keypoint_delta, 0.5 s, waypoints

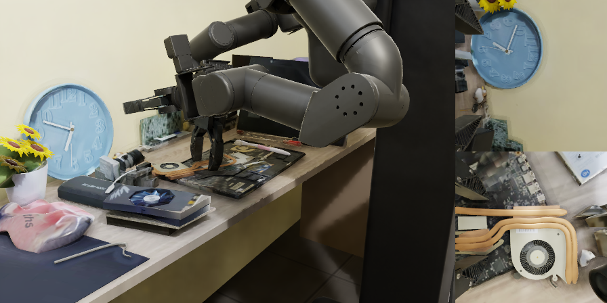R -67 482 1245, -12 99 -8, -52 0 85, 81. L -200 282 1122, -67 27 69, 71 0 70, 108. Camera 499, 0 33 94, 100 0 0

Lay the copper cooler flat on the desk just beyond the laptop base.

R500497500472500544528499454
